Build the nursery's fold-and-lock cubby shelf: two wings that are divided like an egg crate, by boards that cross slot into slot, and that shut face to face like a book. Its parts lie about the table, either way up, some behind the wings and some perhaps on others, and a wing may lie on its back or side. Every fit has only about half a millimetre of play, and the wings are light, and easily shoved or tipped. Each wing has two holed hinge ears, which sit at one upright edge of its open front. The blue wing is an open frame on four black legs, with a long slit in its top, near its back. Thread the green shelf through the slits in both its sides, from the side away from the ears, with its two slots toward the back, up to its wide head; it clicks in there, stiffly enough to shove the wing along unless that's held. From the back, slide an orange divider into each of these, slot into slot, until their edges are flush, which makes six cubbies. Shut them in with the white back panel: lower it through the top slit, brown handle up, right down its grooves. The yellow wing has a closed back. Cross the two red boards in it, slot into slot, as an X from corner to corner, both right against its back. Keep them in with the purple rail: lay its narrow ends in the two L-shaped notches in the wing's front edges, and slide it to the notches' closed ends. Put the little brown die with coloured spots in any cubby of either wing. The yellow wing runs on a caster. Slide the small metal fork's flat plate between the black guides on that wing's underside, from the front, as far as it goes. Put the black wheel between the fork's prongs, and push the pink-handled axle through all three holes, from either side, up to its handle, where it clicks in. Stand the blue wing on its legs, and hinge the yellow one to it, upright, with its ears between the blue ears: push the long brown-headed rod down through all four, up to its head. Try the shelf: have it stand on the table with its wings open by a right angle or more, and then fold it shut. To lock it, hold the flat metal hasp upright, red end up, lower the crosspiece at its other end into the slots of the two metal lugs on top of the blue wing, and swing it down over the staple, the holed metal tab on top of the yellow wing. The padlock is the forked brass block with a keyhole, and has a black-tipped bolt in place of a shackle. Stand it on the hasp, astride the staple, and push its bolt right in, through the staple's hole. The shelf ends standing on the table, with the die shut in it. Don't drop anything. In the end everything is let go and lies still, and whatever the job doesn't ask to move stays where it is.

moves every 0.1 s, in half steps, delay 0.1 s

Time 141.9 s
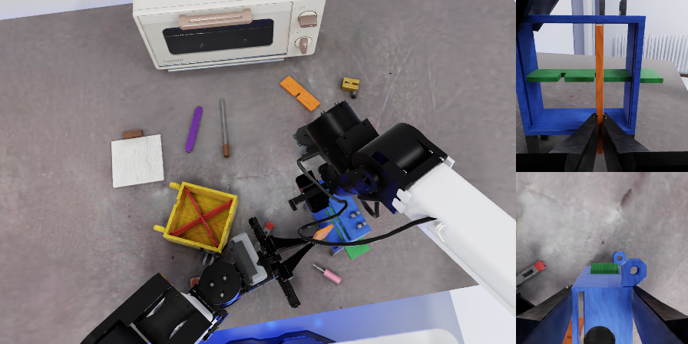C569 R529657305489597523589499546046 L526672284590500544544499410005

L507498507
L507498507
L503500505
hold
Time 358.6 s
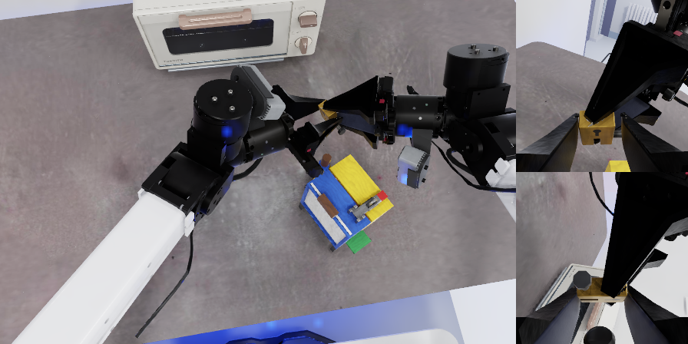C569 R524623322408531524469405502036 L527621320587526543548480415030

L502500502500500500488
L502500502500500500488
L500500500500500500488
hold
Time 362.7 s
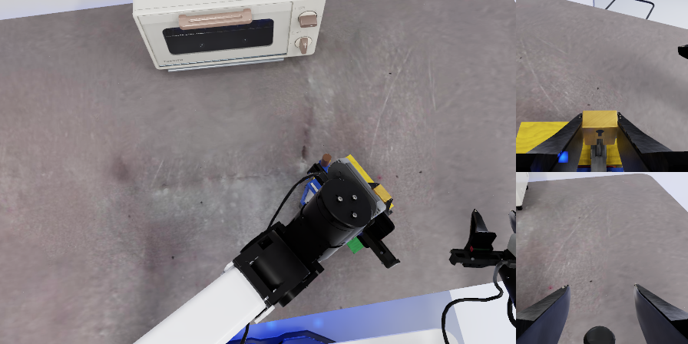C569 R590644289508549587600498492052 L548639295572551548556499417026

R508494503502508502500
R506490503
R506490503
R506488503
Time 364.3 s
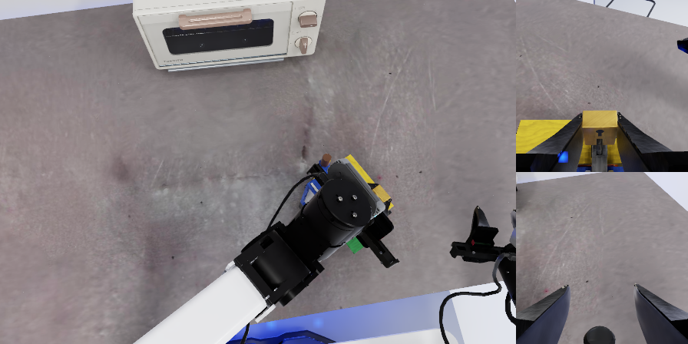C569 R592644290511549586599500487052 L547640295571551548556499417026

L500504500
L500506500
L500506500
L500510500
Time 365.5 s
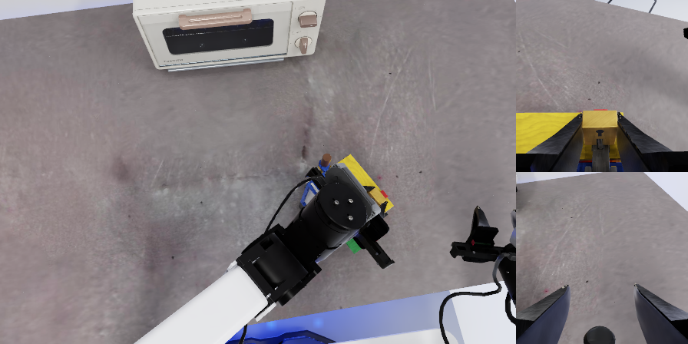C569 R592644290511549586599500487052 L547644295571551548556499417026

L500502498500500502531
L500502498500500502521
L500504498
L500504498
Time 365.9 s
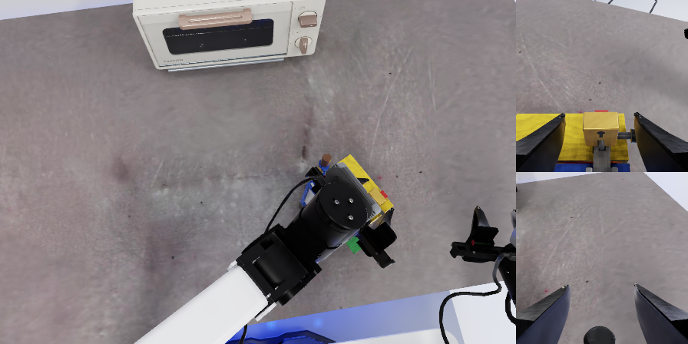C569 R592644290511549586599500487052 L547644295571551548557500418055

hold
hold
L503500494498500502500
L505500493495500503500
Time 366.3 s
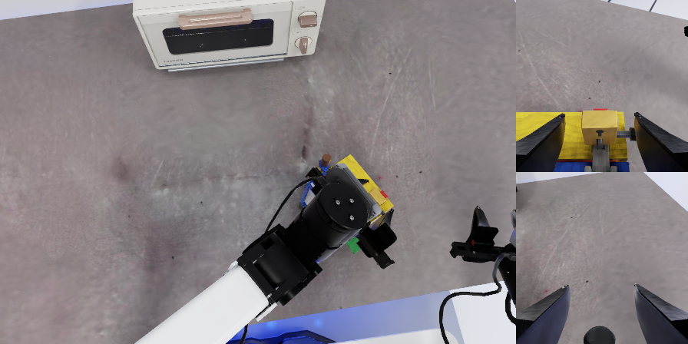C569 R592644290511549586599500487052 L547644295571552548556500417056

L505504493493500509500
L501510494490498515500
L499514496487498518500
L497516495485498518500
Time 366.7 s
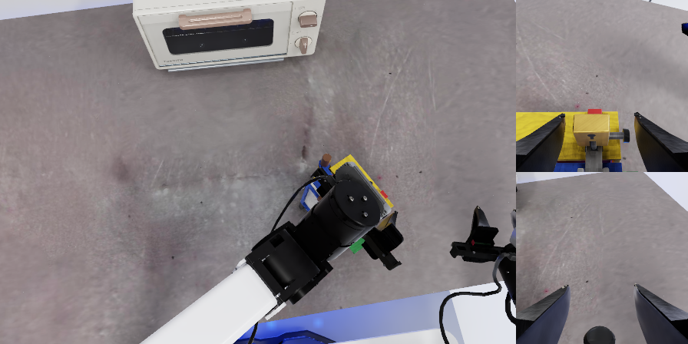C569 R592644290511549586599500487052 L549644294567558546556500417056

L497516494485500518500
L497516494487500518500
L497518494490500515500
L495522495492500511500
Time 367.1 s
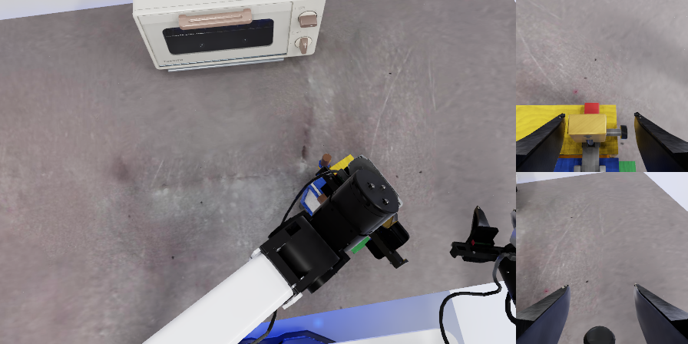C569 R592644290511549586599500487052 L549646293561568541557500418056

L496518497495500505500
L498508500498500502493
L498502502500500500493
L497502504500500500492
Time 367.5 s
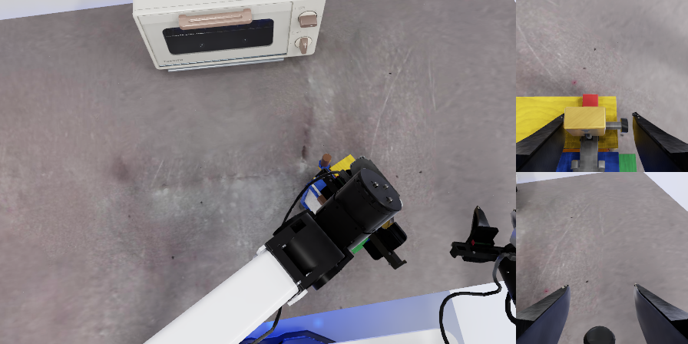C569 R592644290511549586599500487052 L548648293558571540556500417051

L497500506500500500495
L495500507500498500493
L495500507500498500495
L495502507500500500493
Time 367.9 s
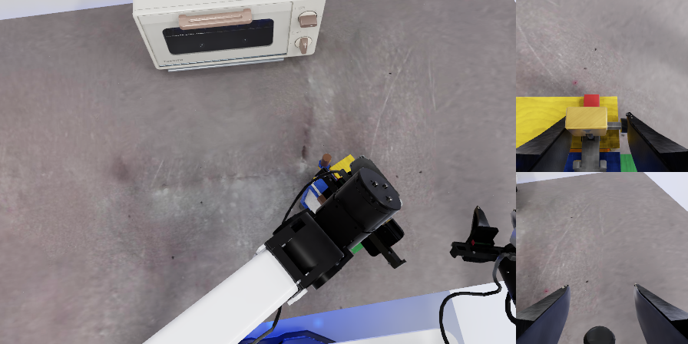C569 R592644290511549586599500487052 L548648293558571540556500417042

L495502507500500500494
L495502505500500500493
L497500504498500500495
hold
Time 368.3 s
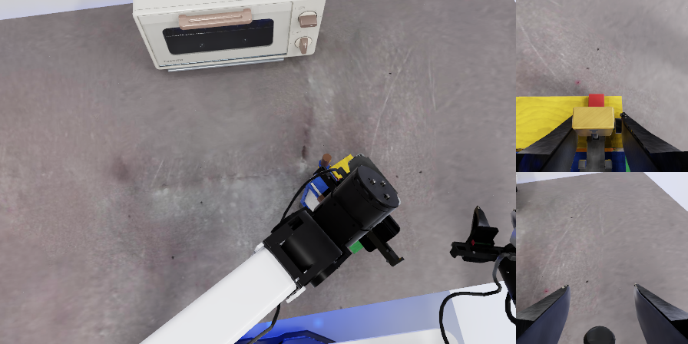C569 R592644290511549586599500487052 L548648294558571540557500418033

hold
hold
hold
L500502502500500500495
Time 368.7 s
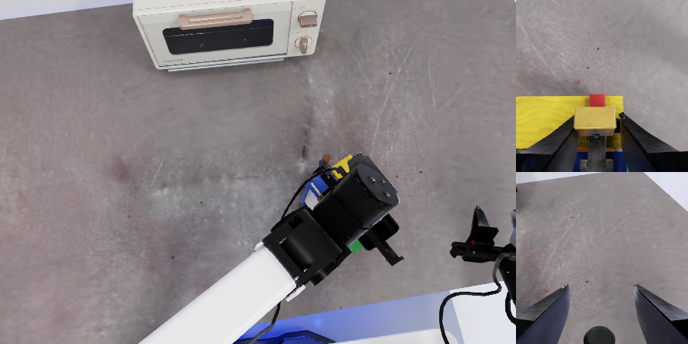C569 R592644290511549586599500487052 L547648294558571540557500418032

L500500502500498500495
hold
hold
hold
L500500500500500500506
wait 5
L500500500500500500514
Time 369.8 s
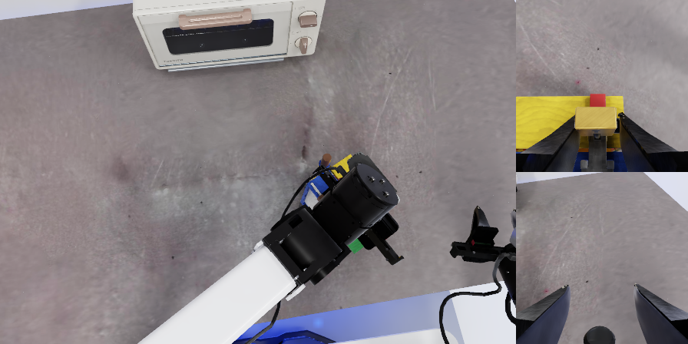C569 R592644290511549586599500487052 L548648294558571540557500418031

L500500500500500500514
L500500500500500500508
hold
hold
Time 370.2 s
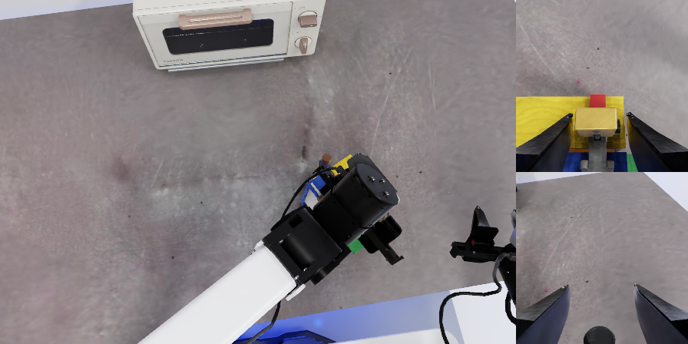C569 R592644290511549586599500487052 L548648294558571540557500418044

hold
L495482495
L487466492
L478446487502498498500
L472434484502496498500
L439444473505488497500
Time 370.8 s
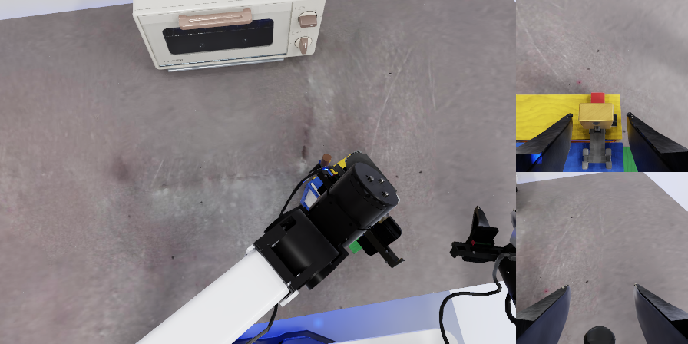C569 R592644290511549586599500487052 L545642293558571540557500418044

L408460461505482497500
L390470461507476493500
L386478462509476491500
L384488462511476491500
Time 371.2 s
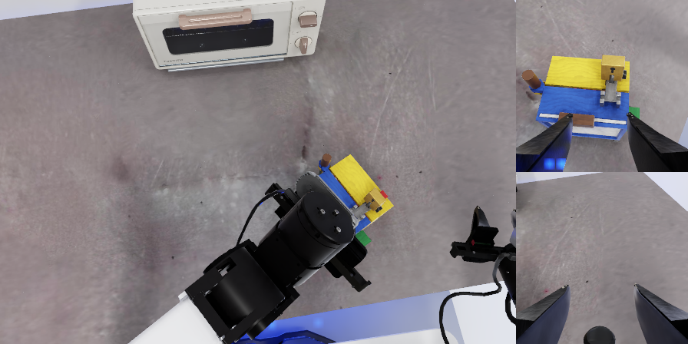C569 R592644290511549586599500487052 L527635284554569548566501425044

L384490462511476491500
L384494462511476491500
L382496462509476491500
L382500462509476491500
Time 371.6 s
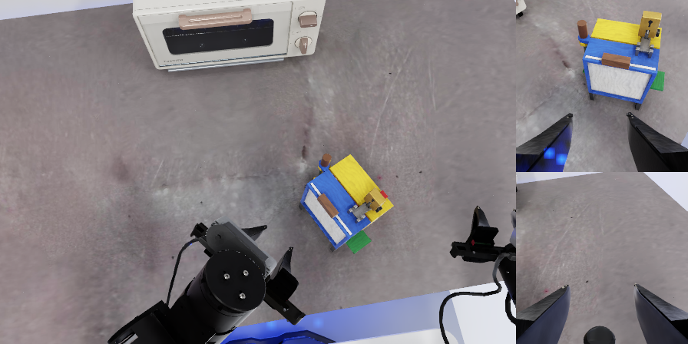C569 R592644290511549586599500487052 L504635276549563560576502435044

L382502462509476491500
L380504463511476491500
L378508461509476493500
L378512463509476495500
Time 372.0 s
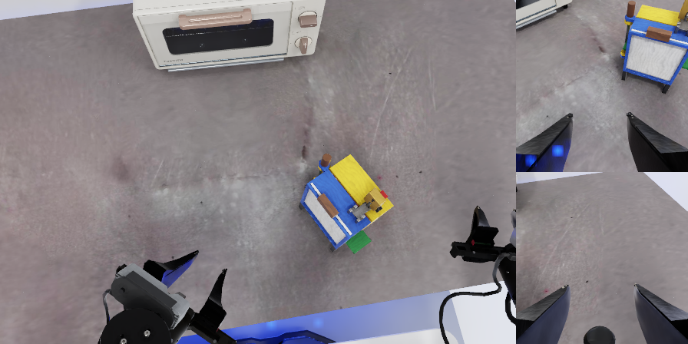C569 R592644290511549586599500487052 L480636268542556571585501448044

L380516465509476495500
L396522478509480495500
L413522486507482495500
L451520501506490497500
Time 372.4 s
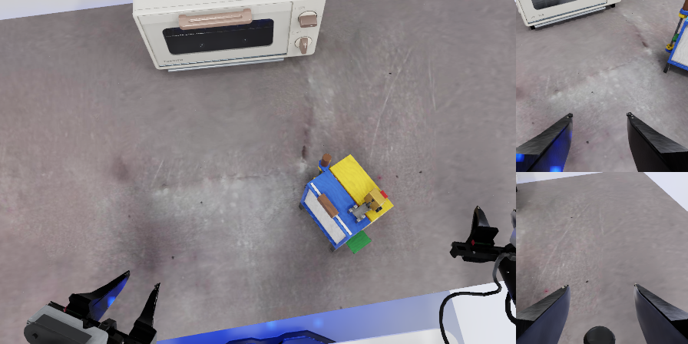C569 R592644290511549586599500487052 L458639263530551581594500465044

L482518514506496497500
L498506512506500497500
L501496506
L502492500
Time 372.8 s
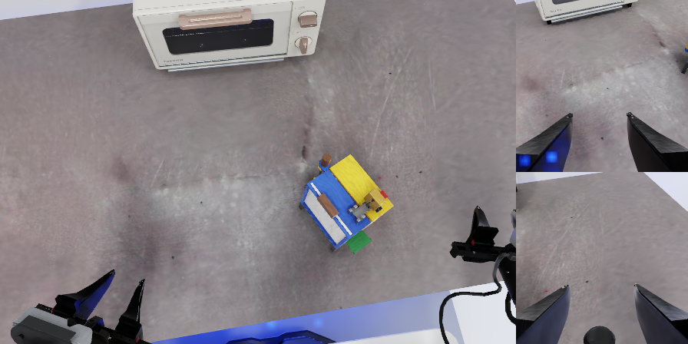C569 R592644290511549586599500487052 L453643265527549583595499469044

L502496498
L502496498
L502496498
L502496498
hold
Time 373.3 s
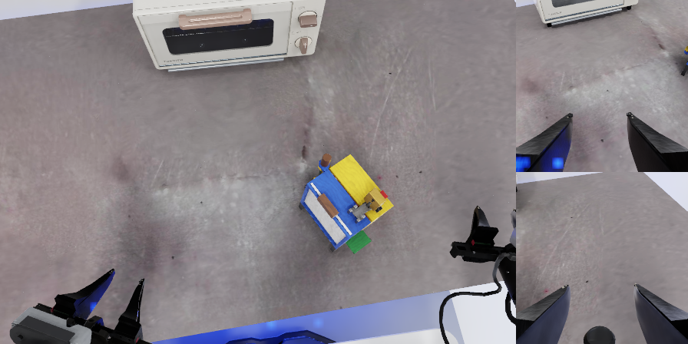C569 R592644290511549586599500487052 L453642265528548583595499469044

hold
hold
hold
hold
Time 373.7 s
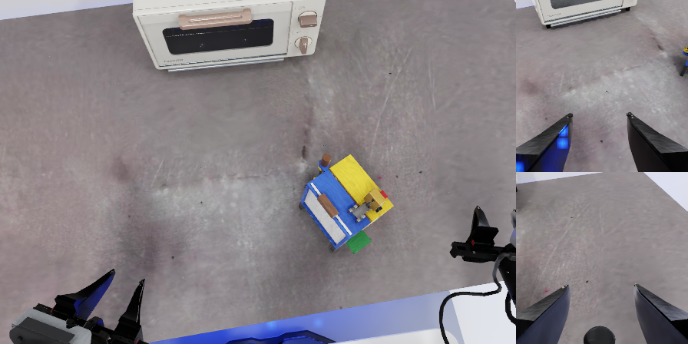C569 R592644290511549586599500487052 L453642265528548583595499468044

hold
hold
hold
hold
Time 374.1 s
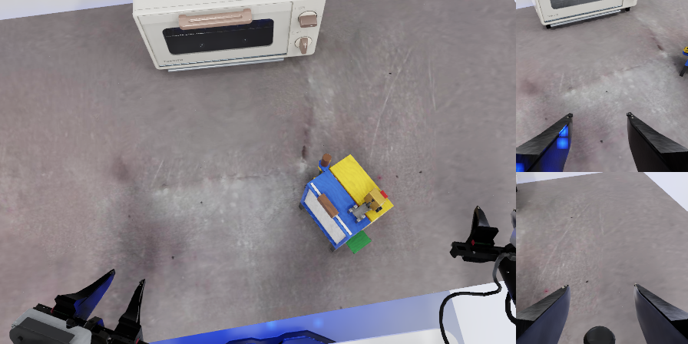C569 R592644290511549586599500487052 L453642265528548583595499468044

hold
hold
hold
hold
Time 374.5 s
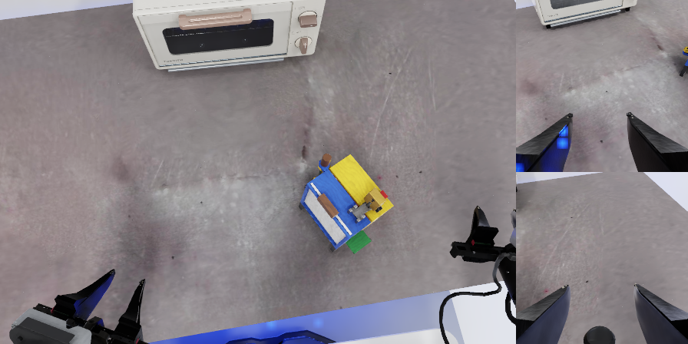C569 R592644290511549586599500487052 L453642265528548583595499468044

done
